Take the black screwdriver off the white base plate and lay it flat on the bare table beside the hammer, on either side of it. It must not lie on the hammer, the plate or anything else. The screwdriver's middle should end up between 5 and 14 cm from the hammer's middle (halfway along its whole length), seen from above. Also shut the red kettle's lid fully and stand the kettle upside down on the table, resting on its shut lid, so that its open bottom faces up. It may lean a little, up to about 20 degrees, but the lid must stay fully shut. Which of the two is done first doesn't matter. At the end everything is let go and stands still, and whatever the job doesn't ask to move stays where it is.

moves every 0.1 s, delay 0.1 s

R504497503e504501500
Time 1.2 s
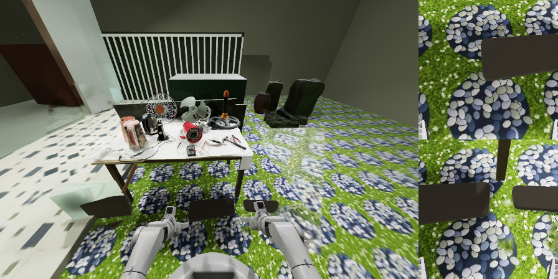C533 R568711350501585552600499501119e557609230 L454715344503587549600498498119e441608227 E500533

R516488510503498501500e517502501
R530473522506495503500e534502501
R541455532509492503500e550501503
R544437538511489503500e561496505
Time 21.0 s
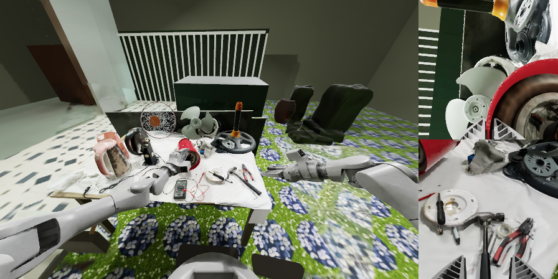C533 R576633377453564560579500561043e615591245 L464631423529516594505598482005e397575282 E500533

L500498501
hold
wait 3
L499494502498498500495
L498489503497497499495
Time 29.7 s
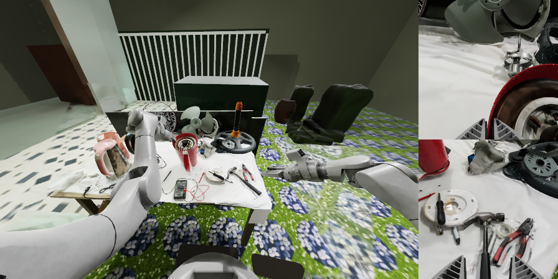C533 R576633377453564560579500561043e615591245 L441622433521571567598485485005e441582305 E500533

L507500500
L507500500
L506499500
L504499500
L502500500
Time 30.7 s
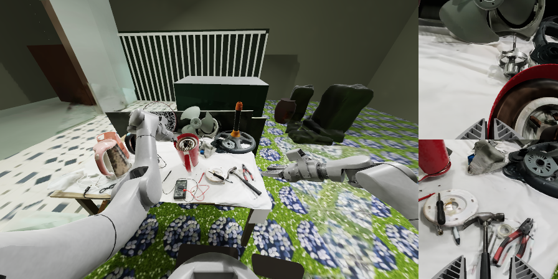C533 R576633377453564560579500561043e615591245 L444622433522571567597485483005e442582305 E500533

L500500500
L500501500
L499501500499499502496
L499500500
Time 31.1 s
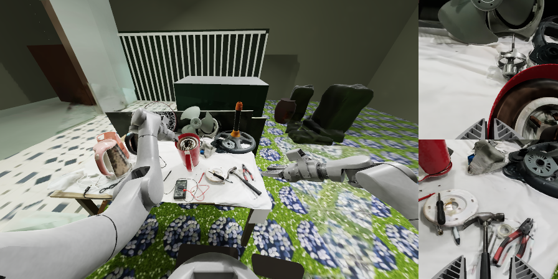C533 R576633377453564560579500561043e615591245 L445622433521571567598487483005e443582305 E500533

L499500500499499502496
L499500500
L499500501499499502496
L499500501
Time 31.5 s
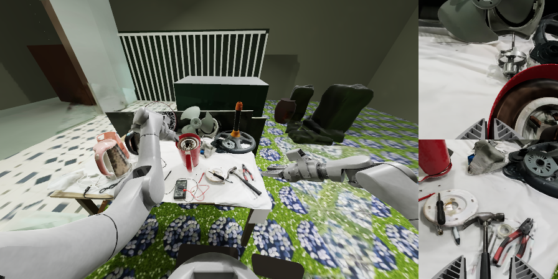C533 R576633377453564560579500561043e615591245 L446622433520572566598488483005e444581306 E500533

L499499500499498502496
L498500500
L498500500
L497500500
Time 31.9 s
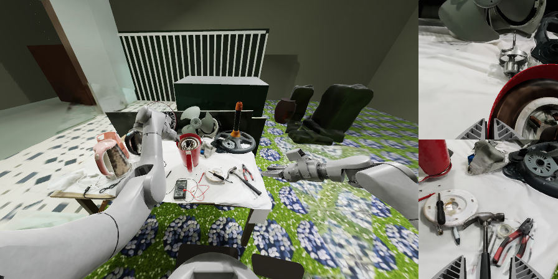C533 R576633377453564560579500561043e615591245 L447622434518573566598490484005e445581307 E500533

L496500500
L496500500
L496500500
L497500500
hold
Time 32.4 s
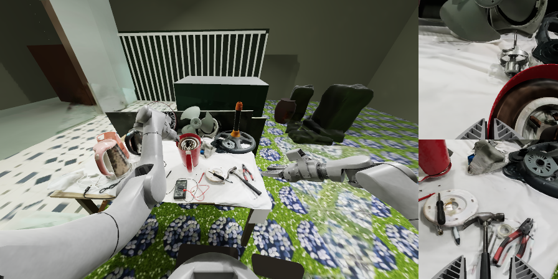C533 R576633377453564560579500561043e615591245 L447622434518573566598490485005e445581307 E500533

hold
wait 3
L500500500500500500529
L500500500500500500529
L500501500500500500520
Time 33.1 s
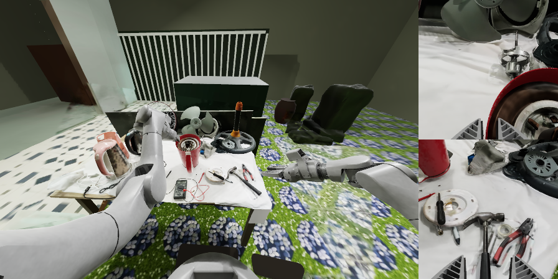C533 R576633377453564560579500561043e615591245 L446621434517573566598490485021e445580307 E500533

hold
hold
hold
hold
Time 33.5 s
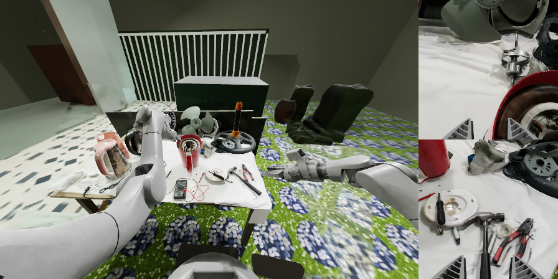C533 R576633377453564560579500561043e615591245 L446621434517573566598490485032e445581307 E500533

L500495498502500500500
L501489497504500500500
L502487496504500500500
L502487496504500499500
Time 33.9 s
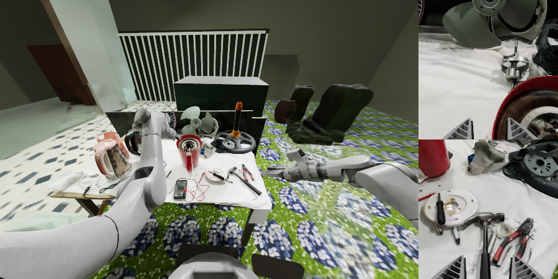C533 R576633377453564560579500561043e615591245 L446618434517571569598491485032e445582305 E500533

L501487496504499499500
L501487496504499499500
L502487496504500499500
L502487496504500499500
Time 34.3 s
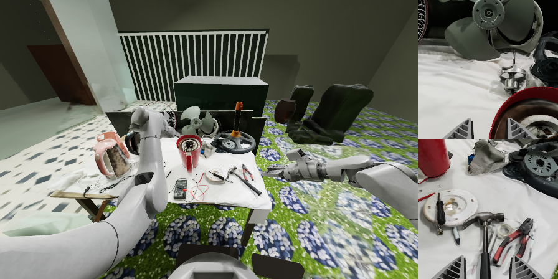C533 R576633377453564560579500561043e615591245 L446612432517566573598491485032e446585303 E500533

L501493497
L501499498
L501501498
hold
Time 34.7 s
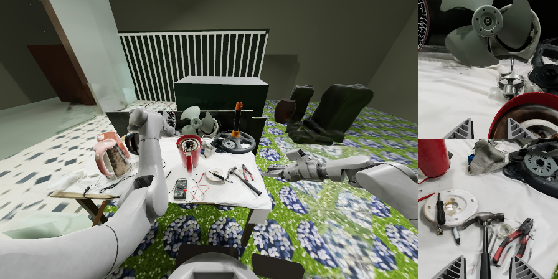C533 R576633377453564560579500561043e615591245 L446609432518564575598491485032e446587302 E500533

hold
hold
hold
R498502501e499501501
R494510504498500501500e495505507
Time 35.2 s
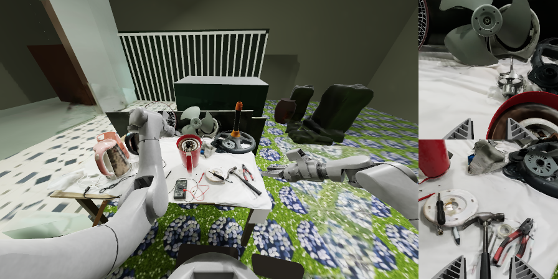C533 R576633377453565560579500561043e614591246 L447609431518564575598491485032e447587301 E500533

R486519508496500502500e489509516
R479525513495500503500e484512524
R468528518494498503500e479513532
R458529521493497502500e475512541
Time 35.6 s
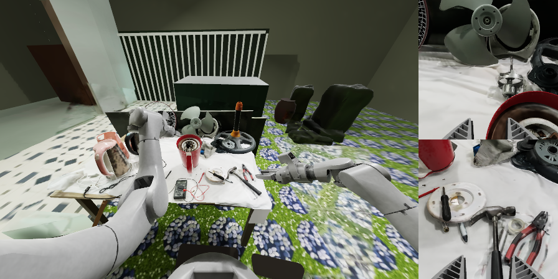C533 R568643379450567555578506562043e610595252 L447609431518564575598491485032e447587301 E500533

R450525524493496500500e472509547
R444521524493494498500e470504551
R442515524494492496500e469499553
R445509523496491494500e469493553
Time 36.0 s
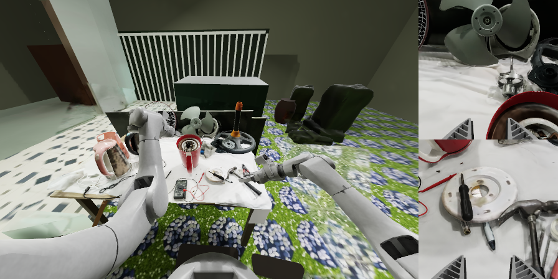C533 R546658385448575541572513568043e599598270 L447609431518564575598491485032e446587301 E500533

R452503523497491491500e471488550
R462499522498491489500e473484547
R472494522500492489500e477482540
R481492520501494490500e481483532
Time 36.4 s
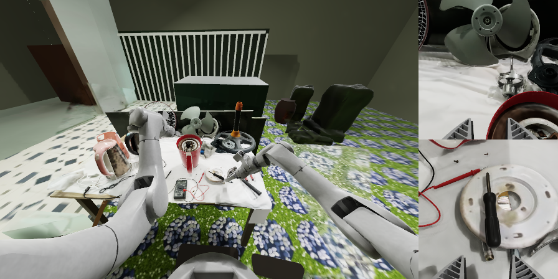C533 R528663391454584530564507577043e587594288 L447609431518564575598491485032e446587301 E500533

R489492516501496492500e486486523
R494493511501498495500e492491514
R498496505e497496506
R501499502
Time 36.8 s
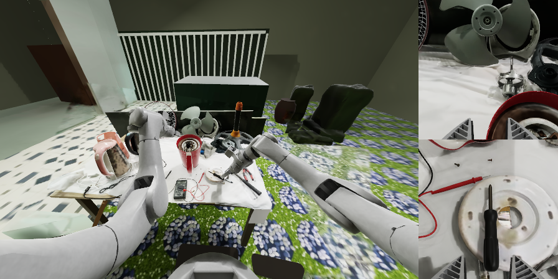C533 R523661396461587529560501580043e582590296 L447609431518564575598491485032e446587301 E500533

hold
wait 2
R498505503500500499496
R495508505
R493507507
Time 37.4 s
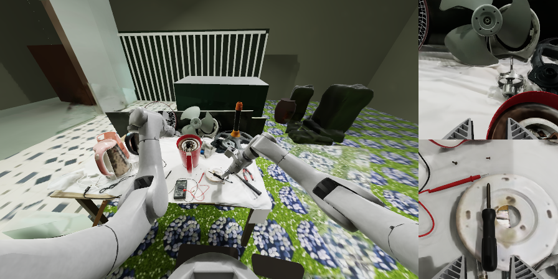C533 R523662396462588528560500580041e581589297 L447609431518564575598491485032e446587301 E500533

R493506507
R493506506
R493505506
R494504505
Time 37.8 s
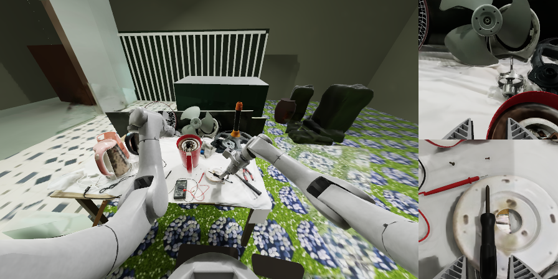C533 R521666398462588528560500580040e578589298 L447609431518564575598491485032e446587301 E500533

R495504505
R495504504
R496503504
R496502504
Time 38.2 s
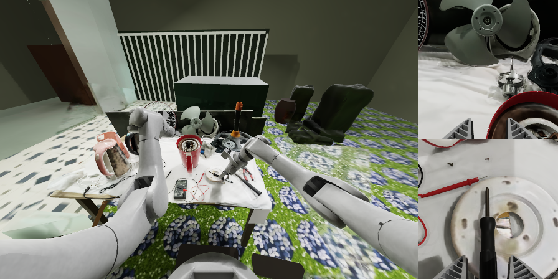C533 R519668399462588528560500580040e576589299 L447609431518564575598491485032e446587301 E500533

R497502504
R497503503
R497503503
R497502503
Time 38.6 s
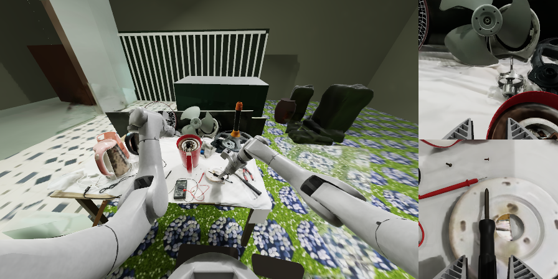C533 R518669400462588528560500580040e574589299 L447609431518564575598491485032e446587301 E500533

R497501503
R497501502
R498501502
R498502502
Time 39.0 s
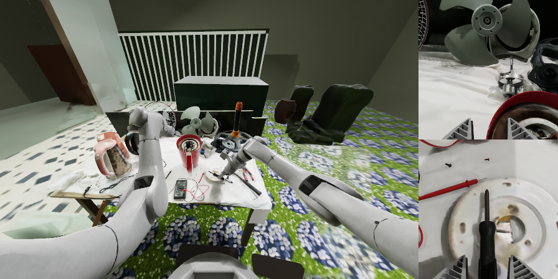C533 R518670401462588528560500580040e573589299 L447609431518564575598491485032e446587301 E500533

R498502503
R497502503
R498501503
R498501502
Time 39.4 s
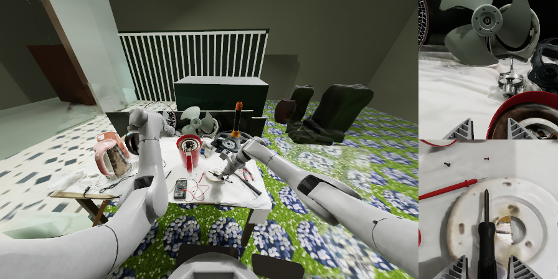C533 R517671401462588528560500580040e572589300 L447609431518564575598491485032e446587301 E500533

R498501502
R497502502
R498501502
R498500502
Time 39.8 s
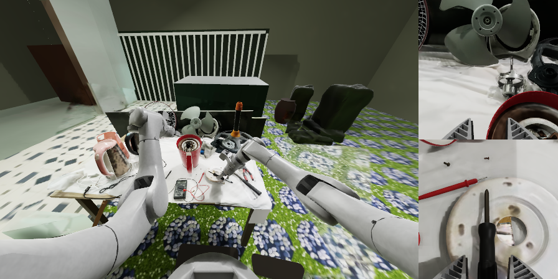C533 R517672401462588528560500580040e572589300 L447609431518564575598491485032e446587301 E500533

R499499502
hold
hold
hold
hold
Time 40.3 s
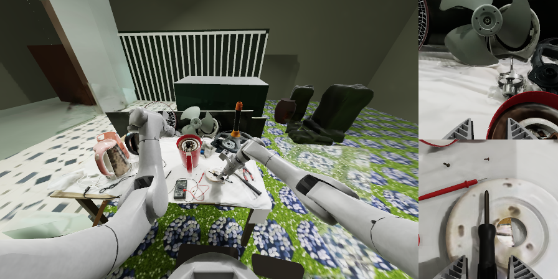C533 R516672402462588529560500580040e571589300 L447609431518564575598491485032e446587301 E500533

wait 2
R500500500501500500495
R500500500501500500495
R500501498500500500490
R500500499500500500490
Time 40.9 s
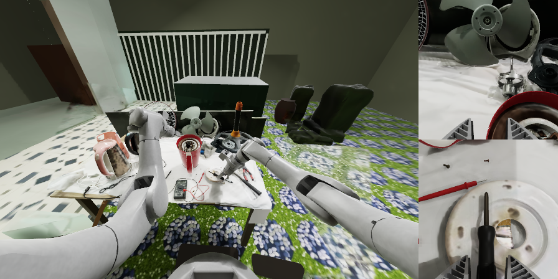C533 R516672402462588529560499580032e572589299 L447609431518564575598491485032e446587301 E500533

R500500500500500500490
R500500499500500500490
R500500499500500500490
R500501500500500500492
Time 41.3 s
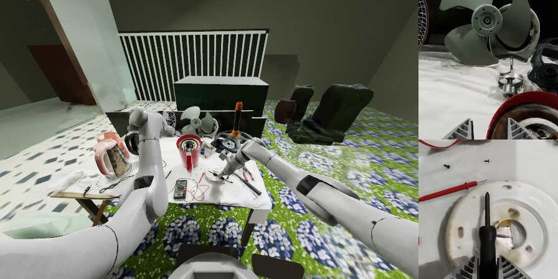C533 R516672402462588529560499580017e572589299 L447609431518564575598491485032e446587301 E500533

R501501500500500500495
R501500500500500500495
R500494500500500500505
R500488500
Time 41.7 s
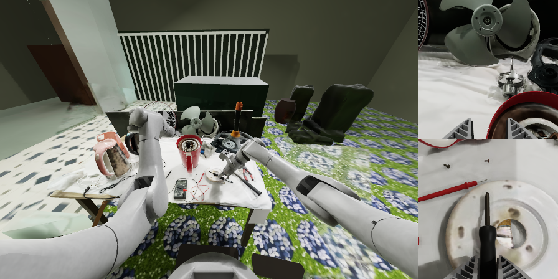C533 R516671402462588529560499580017e572589299 L447609431518564575598491485032e446587301 E500533

R500484500
R500482501
R499482501
R499483501
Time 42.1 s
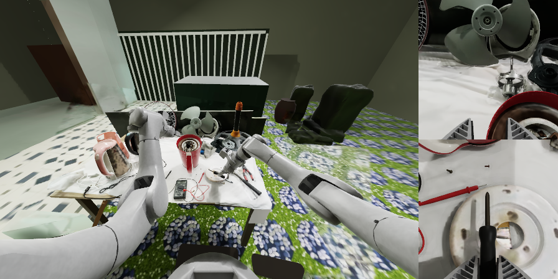C533 R517667401462588529560499580017e573588300 L447609431518564575598491485032e446587301 E500533

R499489501
R498495501
R498497500
R498497500
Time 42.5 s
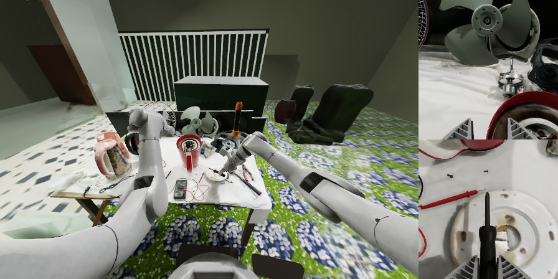C533 R517664402462588530560499580017e574588301 L447609431518564575598491485032e446587301 E500533

R498497500
R498497500
R499498500
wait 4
R501501500e501499500
R504502499500501501500e506501498
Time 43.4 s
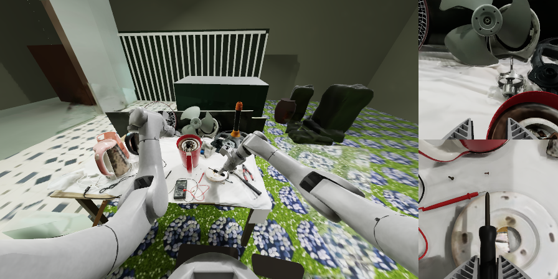C533 R516663402462588529560499580017e575587301 L447609431518564575598491485032e446587301 E500533

R510503499501503501500e513503494
R515505497502505502500e520505489
R521507493502506502500e526507484
R526509488502507501500e530506481
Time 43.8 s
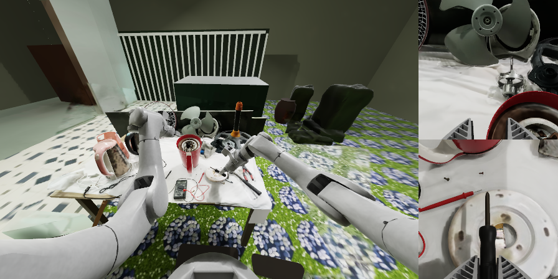C533 R520663401460586533564500577017e580588298 L447609431518564575598491485032e446587301 E500533

R528510483501507501500e533505479
R531510478500507500500e534503477
R532510475500508499500e534501476
R531510470499507498500e533499475
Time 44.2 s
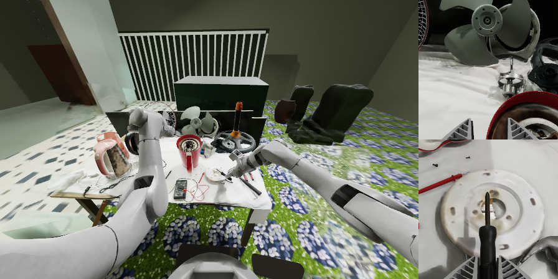C533 R529665395462584538571500570017e593590290 L447609431518564575598491485032e446587301 E500533

R530510466498506498500e531496476
R527509465497505497500e528495477
R525508467497505497500e524494480
R520507470497504497500e520494482
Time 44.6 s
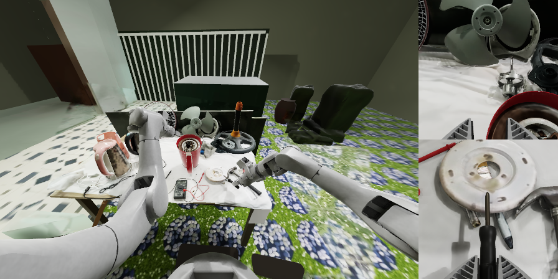C533 R539667382467586539577501564017e604588282 L447609431518564575598491485032e446587301 E500533

R516507476498502497500e515495486
R510505485e509497491
R505503493e504499495
R502501498
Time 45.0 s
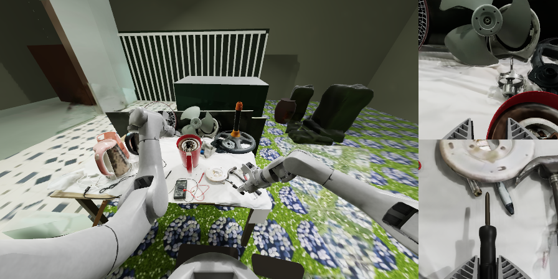C533 R544669374471588537578500562017e610586277 L447609431518564575598491485032e446587301 E500533

hold
hold
hold
hold
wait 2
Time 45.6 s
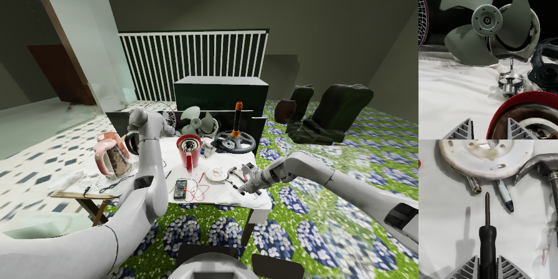C533 R545669374471588537578500562017e610586277 L447609431518564575598491485032e446587301 E500533

hold
R500503500
R500506500
R501508500
R501508500
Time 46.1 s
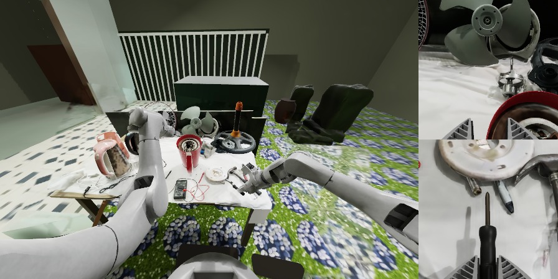C533 R544670374470588538578500562017e610586276 L447609431518564575598491485032e446587301 E500533

R500507500499501500500
R500507500e503495502
R501507499e505494502
R505500506
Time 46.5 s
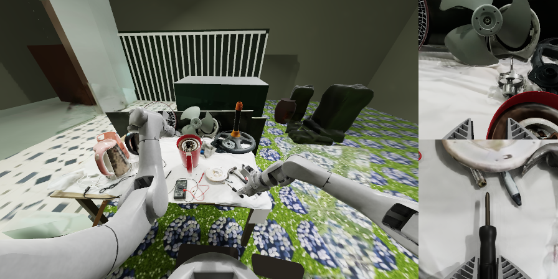C533 R543673373470588536579501562017e610586276 L447609431518564575598491485032e446587301 E500533

R503501504
R502503502
R502503502
R501503502
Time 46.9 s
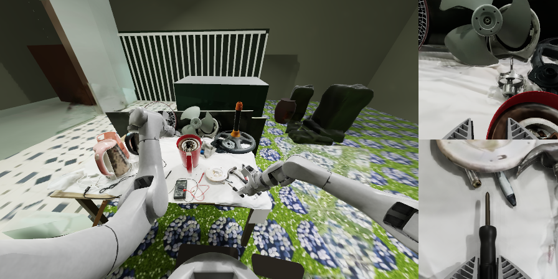C533 R544674373471588537579501561017e611586277 L447609431518564575598491485032e446587301 E500533

R501503502
R501504502
R501503502
R501503501
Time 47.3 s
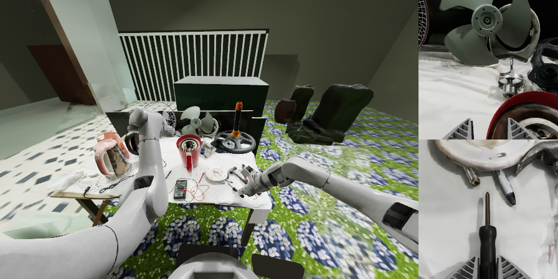C533 R544675374471588537579500561017e610586276 L447609431518564575598491485032e446587301 E500533

R501503501
R501504501
R501504501e503497501
R500503500e503496501
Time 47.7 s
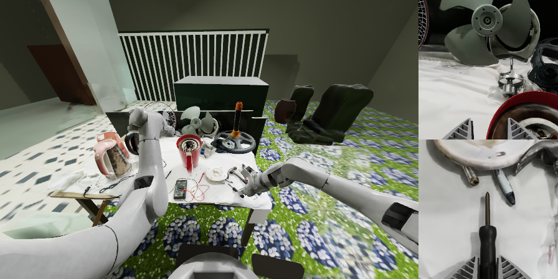C533 R544676374471588537579500561017e610586277 L447609431518564575598491485032e446587301 E500533

R502499503
R502499503
R502500502
hold
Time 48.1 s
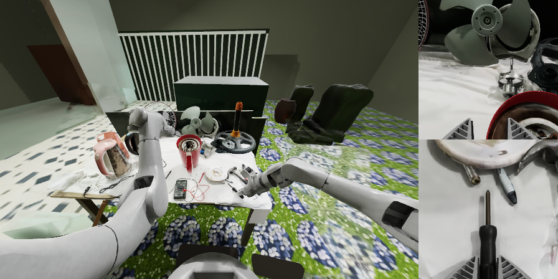C533 R544677374471588537579500561017e611585277 L447609431518564575598491485032e446587301 E500533

hold
R500500500500500500517
R500500500500500500517
R500500500500500500511
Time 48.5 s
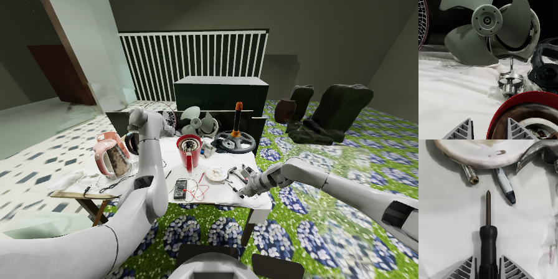C533 R545677374471588537579500561026e611585277 L447609431518564575598491485032e446587301 E500533

hold
hold
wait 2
R502495497 L500496496502500500500
R504490495 L499491492504500500500
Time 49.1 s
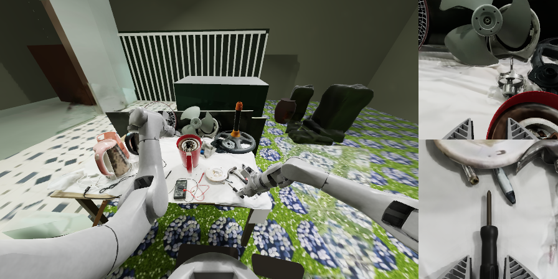C533 R545676374471588537579500561032e611585277 L446609431518563575598491485032e447587301 E500533

R505487494 L499491490504500499500
R506489491 L499491490504499499500
R506490491 L499491489504499499500
R506490491 L499492489504500499500
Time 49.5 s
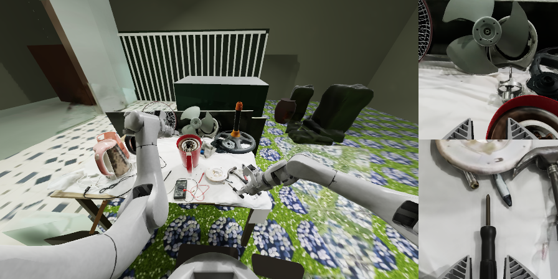C533 R546671373470588538579500561032e614583276 L446604428518558579598491485032e447591297 E500533

R506490491 L499492489504500500500
R506490491 L499491489504499500500
R504494493 L500494493
R503499495e505494499 L501499498
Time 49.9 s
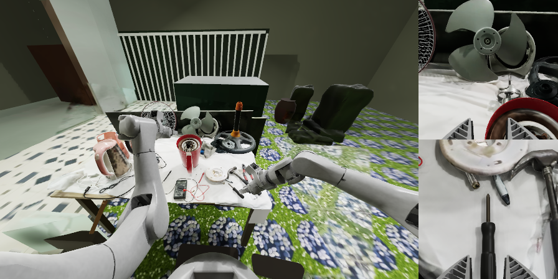C533 R548666371470588538579500561032e617580275 L445601424517554583598491485032e448595293 E500533

R501501496e504496499
R501497502 Le495501499
R499498502 Le495501499
R499498501 L498500499
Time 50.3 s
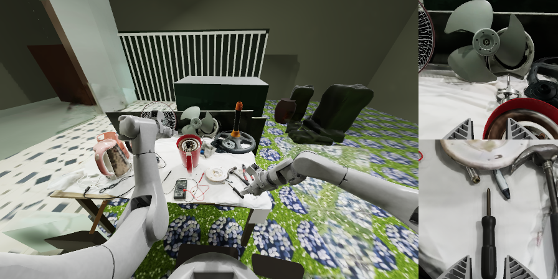C533 R549667369471588537579500561032e618579274 L446601423518553583598491485032e448595292 E500533

hold
hold
hold
hold
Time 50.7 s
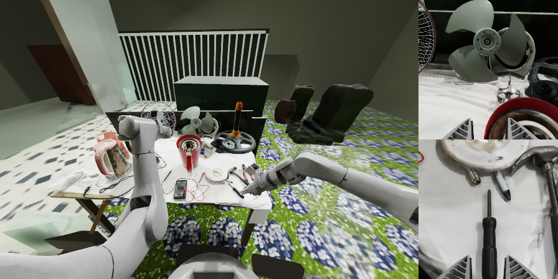C533 R548666369471588537579500561032e618579274 L445601423517554583598491485032e447595292 E500533

hold
hold
hold
hold
hold
